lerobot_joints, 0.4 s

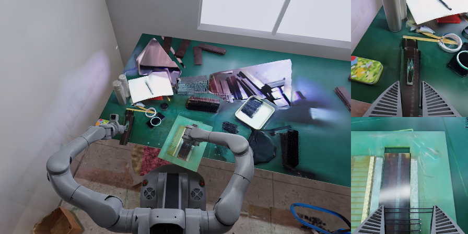R joints 15 -31 -125 -96 166 1 -58, 584 -141 42, 29 -12 -95, -35 -94 0, 86. L joints -36 67 141 -99 -121 27 25, 653 366 137, 58 -1 -82, -1 -100 0, 40. Camera -114 -37 1420, 56 1 -83, 2 -100 0
{"right_j1.pos": 15.3, "right_j2.pos": -31.3, "right_j3.pos": -125.4, "right_j4.pos": -95.6, "right_j5.pos": 165.7, "right_j6.pos": 1.4, "right_j7.pos": -58.1, "right_grip.pos": 72, "left_j1.pos": -35.7, "left_j2.pos": 66.5, "left_j3.pos": 140.6, "left_j4.pos": -98.8, "left_j5.pos": -121.4, "left_j6.pos": 26.7, "left_j7.pos": 25.3, "left_grip.pos": 33}

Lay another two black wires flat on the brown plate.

{"right_j1.pos": 12.3, "right_j2.pos": -27.1, "right_j3.pos": -125.0, "right_j4.pos": -93.8, "right_j5.pos": 164.8, "right_j6.pos": 6.3, "right_j7.pos": -57.7, "right_grip.pos": 63, "left_j1.pos": -35.7, "left_j2.pos": 66.5, "left_j3.pos": 140.6, "left_j4.pos": -98.8, "left_j5.pos": -121.4, "left_j6.pos": 26.7, "left_j7.pos": 25.3, "left_grip.pos": 35}
